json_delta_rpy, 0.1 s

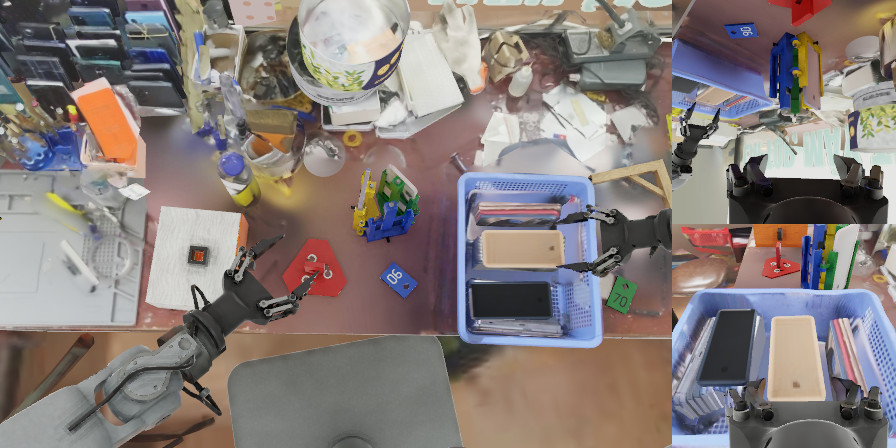R 351 -424 97, 14 73 -67, 98 -18 1, 77. L 375 33 279, 52 -77 -38, 83 56 0, 76. Camera 177 11 1228, 24 -4 -97, -18 -98 0

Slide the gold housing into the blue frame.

{"right": {"position": {"x": 0.9, "y": -0.4, "z": -1.9}, "grip": 0.87}}
